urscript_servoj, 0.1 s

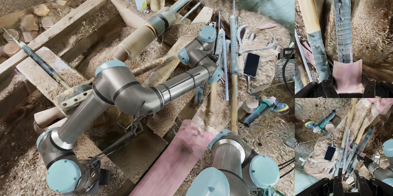R joints 44 -128 109 -94 -69 -41, 372 -444 448, 50 -1 -86, 2 100 0, 29. L joints 34 -31 47 -124 -89 -37, 625 -299 71, 18 -24 -95, 34 92 -17, 65. Camera -17 48 968, 42 1 -91, -2 -100 -2
servoj([0.7653, -2.2256, 1.9110, -1.6458, -1.2118, -0.7117]) # right
rq_move(169) # right
servoj([0.5883, -0.5424, 0.8215, -2.1573, -1.5546, -0.6419]) # left
rq_move(66) # left

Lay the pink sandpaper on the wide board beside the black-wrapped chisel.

servoj([0.5824, -0.5908, 0.8387, -2.1296, -1.5528, -0.6468]) # left
rq_move(183) # left
